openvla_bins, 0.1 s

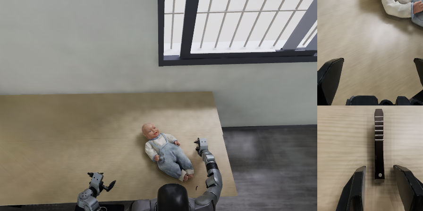R 287 293 1273, -3 -8 100, 100 -5 2, 32. L -276 396 1001, 44 -23 87, 87 35 -34, 81. Camera 1227, -1 -57 -82

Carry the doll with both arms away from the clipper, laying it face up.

128 128 128 128 128 128 110 128 128 128 128 128 128 255
